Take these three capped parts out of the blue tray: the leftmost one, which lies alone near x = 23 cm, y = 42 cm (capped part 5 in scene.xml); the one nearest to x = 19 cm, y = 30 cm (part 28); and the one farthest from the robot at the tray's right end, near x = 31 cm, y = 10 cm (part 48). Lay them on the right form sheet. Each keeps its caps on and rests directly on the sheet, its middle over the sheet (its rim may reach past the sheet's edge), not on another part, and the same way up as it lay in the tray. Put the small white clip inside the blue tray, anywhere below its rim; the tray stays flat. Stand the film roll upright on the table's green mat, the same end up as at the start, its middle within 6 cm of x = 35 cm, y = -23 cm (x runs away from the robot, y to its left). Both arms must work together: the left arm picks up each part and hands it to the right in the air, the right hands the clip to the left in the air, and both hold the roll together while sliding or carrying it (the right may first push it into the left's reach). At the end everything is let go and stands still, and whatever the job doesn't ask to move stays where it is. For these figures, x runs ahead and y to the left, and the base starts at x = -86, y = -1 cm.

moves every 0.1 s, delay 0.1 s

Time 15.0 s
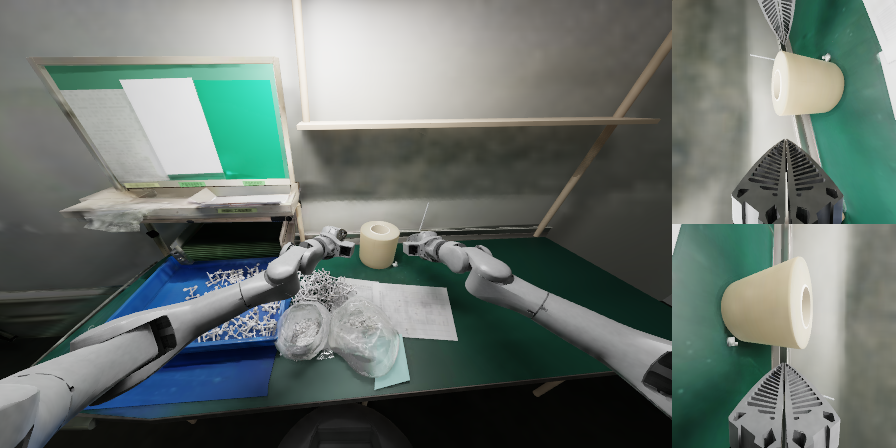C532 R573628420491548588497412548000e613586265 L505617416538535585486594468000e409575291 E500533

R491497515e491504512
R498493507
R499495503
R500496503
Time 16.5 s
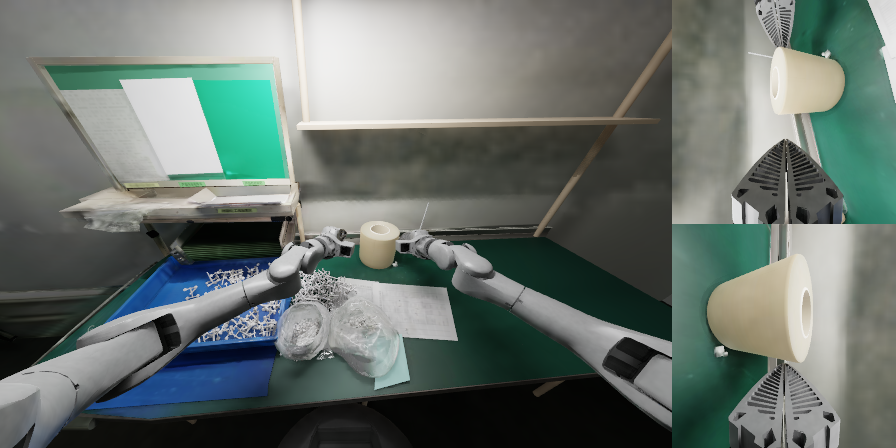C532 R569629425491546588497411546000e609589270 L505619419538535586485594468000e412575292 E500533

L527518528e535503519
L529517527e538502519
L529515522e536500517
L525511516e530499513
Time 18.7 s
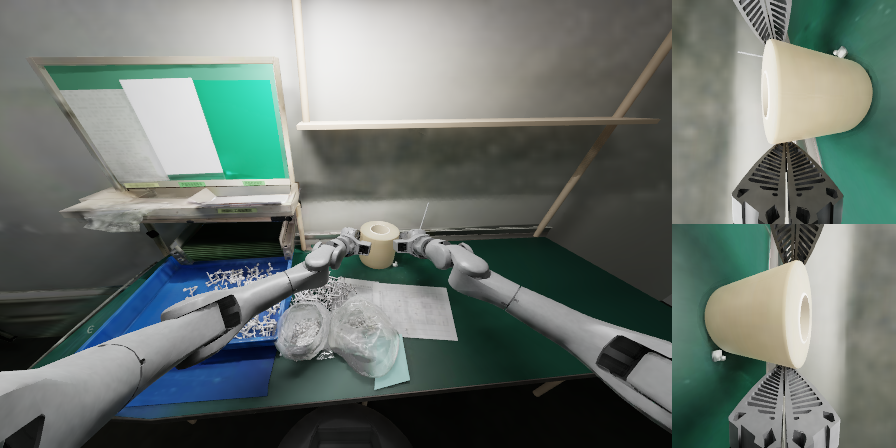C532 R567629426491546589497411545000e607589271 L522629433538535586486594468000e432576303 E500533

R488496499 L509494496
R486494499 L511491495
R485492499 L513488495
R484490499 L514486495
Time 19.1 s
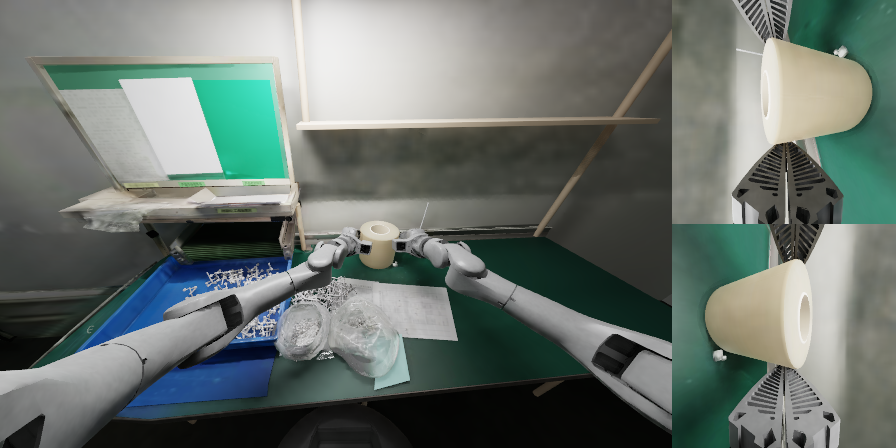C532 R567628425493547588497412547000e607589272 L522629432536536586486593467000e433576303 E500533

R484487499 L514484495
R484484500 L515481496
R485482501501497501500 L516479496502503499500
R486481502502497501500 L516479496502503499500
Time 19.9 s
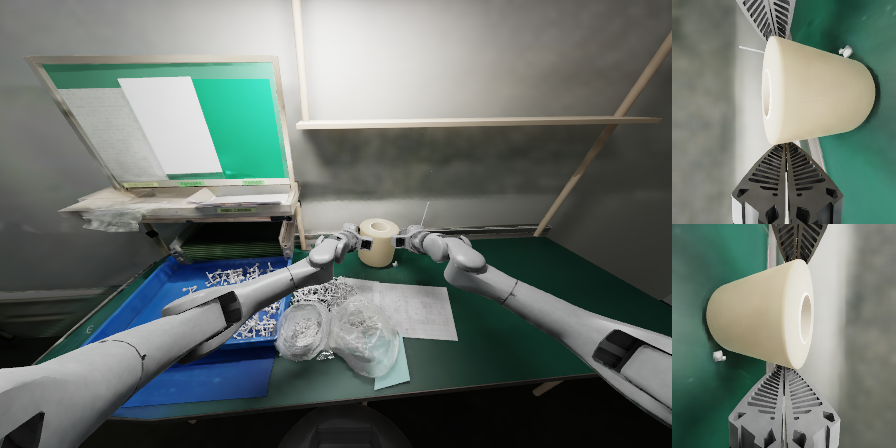C532 R566625424493549587497413549000e607588273 L521625432534538586486593465000e432575303 E500533

R477488500502496501500 L508488494502503499500
R475490500502496501500 L505489493501503499500
R473490500502496501500 L504490493501502499500
R473490500502496501500 L504490493
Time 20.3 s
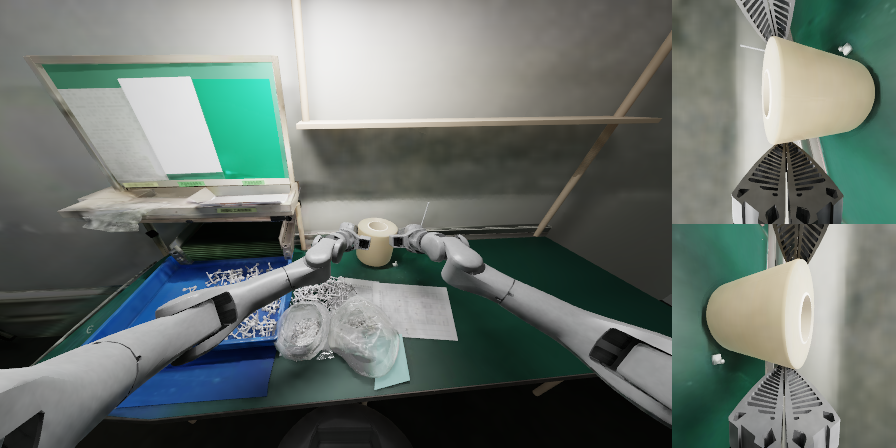C532 R563624424493548587497412548000e606589273 L518624431534538586485593465000e430575303 E500533

R473489500502496502500 L504491492502502498500
R473489500502496502500 L503491492502502499500
R473489500502496501500 L503491493
R472489500502496501500 L503490493501502499500
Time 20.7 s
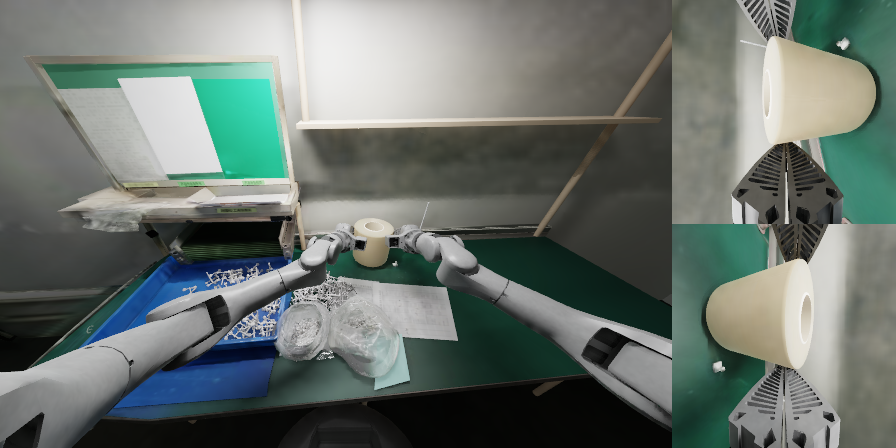C532 R559624424492548587496413548000e605589274 L514624430532537587486593465000e427576301 E500533

R472489500502496501500 L503491493
R473489500502496501500 L504491493501502498500
R473490499502496502500 L504491492502502499500
R473490499502496502500 L504491492502502499500
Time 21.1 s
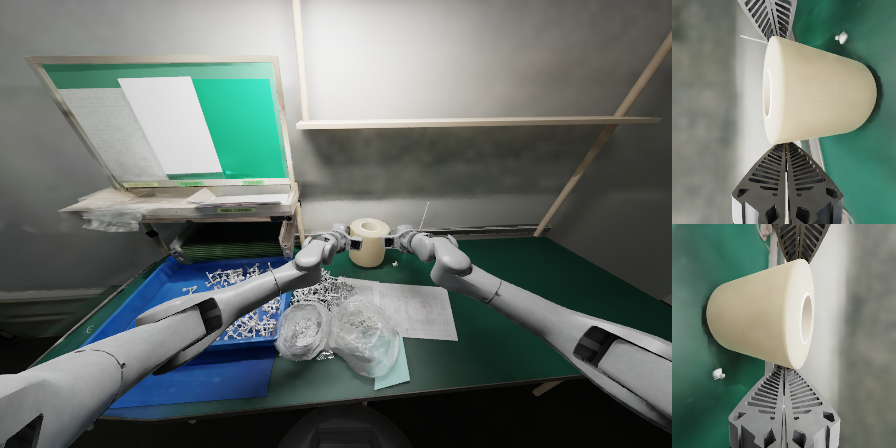C532 R554624424491548587496413548000e603590275 L509624430531537587487593465000e424576300 E500533

R473489499502495501500 L503491493501503499500
R473489500502495501500 L503491493501503499500
R473489500502496501500 L504490493502503499500
R473489500502496501500 L504492493501502499500
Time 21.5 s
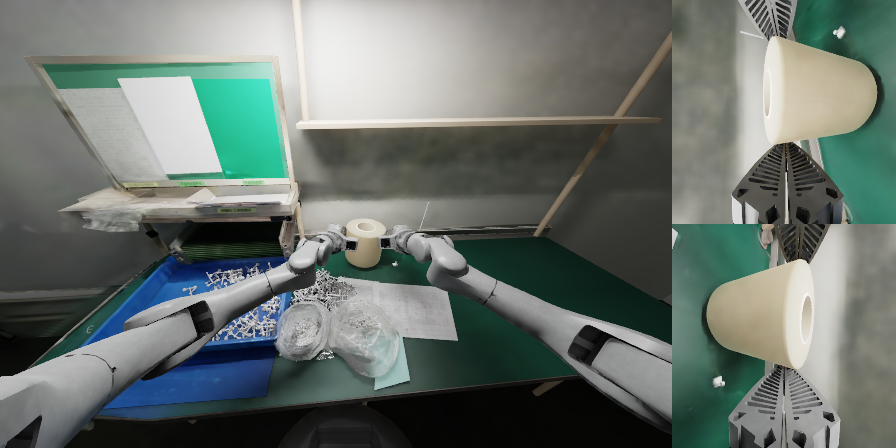C532 R550624423489548587495412548000e602591276 L505624429530537588487593465000e421576298 E500533

R473489500502496501500 L504491493
R474489500502496501500 L505490493502502498500
R473490499502496501500 L504492492502502498500
R474490499502496501500 L505492492501503499500
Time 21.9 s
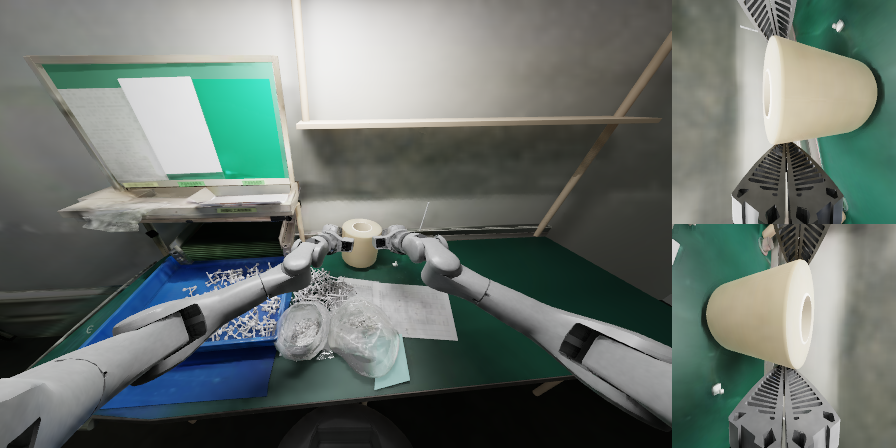C532 R545624423488548587494412548000e600591277 L500624428528537588488593465000e417576296 E500533

R474490499502496502500 L505491493501503499500
R474490499502496502500 L505491493501503499500
R474490499502496501500 L505492492501502499500
R474490499502496501500 L505491492501502499500
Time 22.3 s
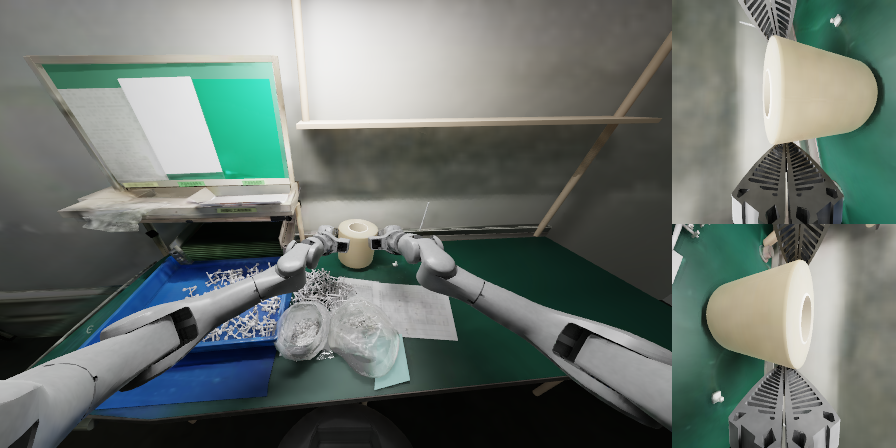C532 R541624422487548587494412548000e598592278 L496624427527537589488593465000e415576294 E500533

R474490499502496501500 L505491493501503498500
R474490499502496501500 L505491493502503498500
R474491499501497501500 L506492492502503499500
R475491499501497501500 L506491492501503499500
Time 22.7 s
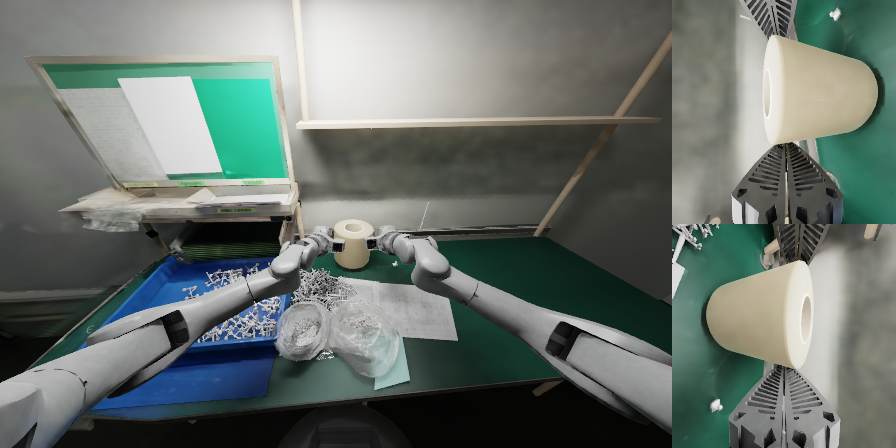C532 R537624422486548587493412548000e597593279 L491624426526537589489593464000e412576292 E500533

R475490499502496501500 L506490494501503499500
R476491499502496501500 L507492494502503499500
R478494499502496501500 L509495493502503499500
R480494500502497501500 L511495494501503498500
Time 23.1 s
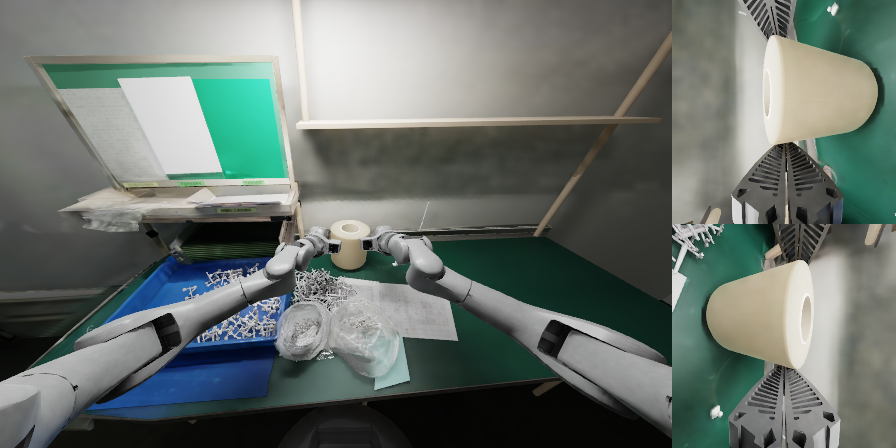C532 R533624421485548586493412548000e595593280 L487624425525537589489593464000e410575291 E500533

R482494500502497501500 L513494495501503498500
R483494500502497501500 L515494495502504499500
R485495500502497501500 L516496496502504499500
R486497499502497501500 L515498496502504499500
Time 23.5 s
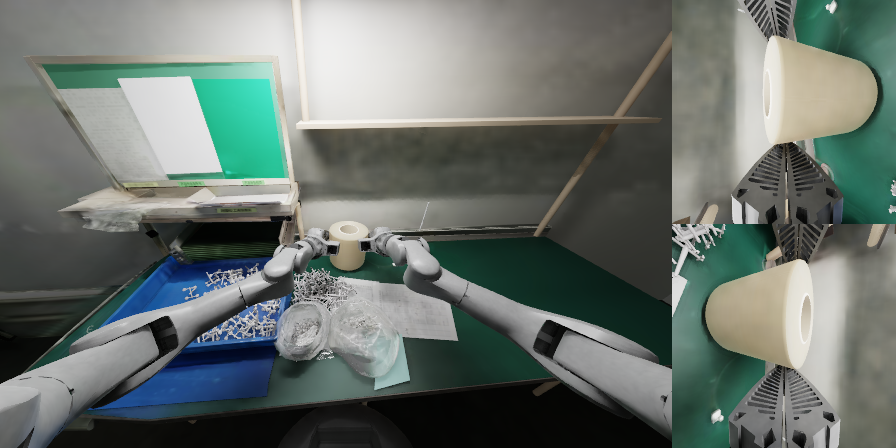C532 R531626421485548586493412548000e594594280 L486625425525537589489593464000e409576290 E500533

R489498500502497501500 L514499496501504499500
R491501499501497501500 L512499497501503499500
R494500499501497501500 L509497499501503499500
R498498501501497501500 L506496500502503499500
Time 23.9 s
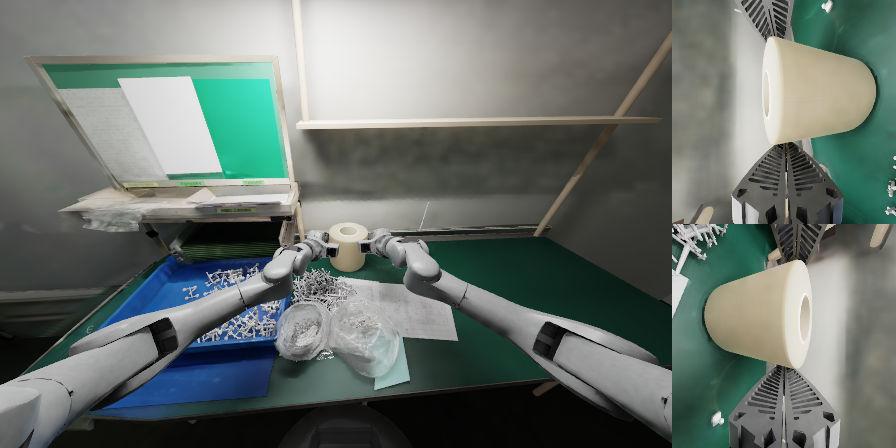C532 R531628421483548586492412547000e594594279 L486628425525537589489593464000e409576289 E500533

R503497502 L503496500502503499500
R506497502 L498497501
R511493499 L492492500
R516492496 L487487499
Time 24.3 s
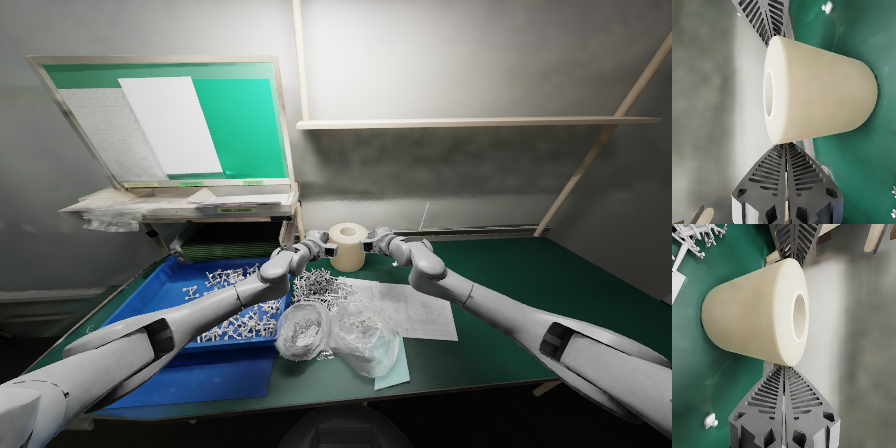C532 R532626423481546587492411545000e596593278 L485627425528536589489593466000e407575288 E500533

R519482485500500500515 L480480488500500500514
R521475475499500500515 L476476477499500500514
R520472467499501500531 L475474469499500500528
R518473465499501500522 L477475466499499501519
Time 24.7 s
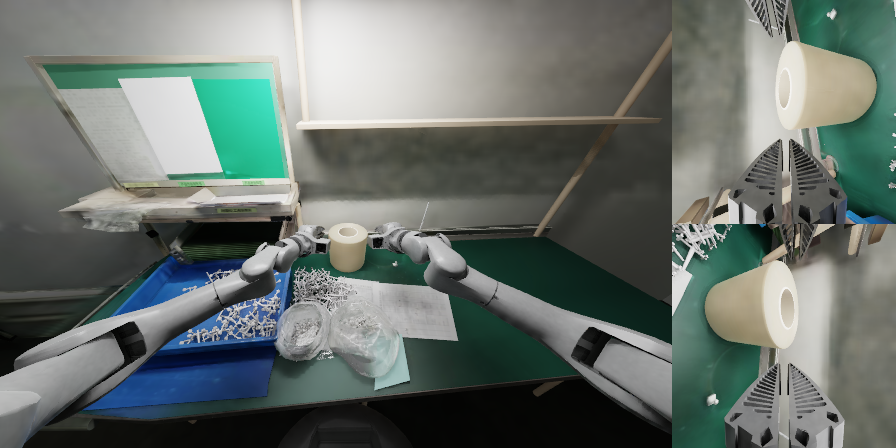C532 R540614416481545587492411545023e605589274 L478615419530534589490594467020e399570282 E500533

R512481471499500500521 L483483472499499501518
R510488478499500500511 L487489479499500500510
R506498488498500500506 L492497489499500500506
R503503495 L495502495
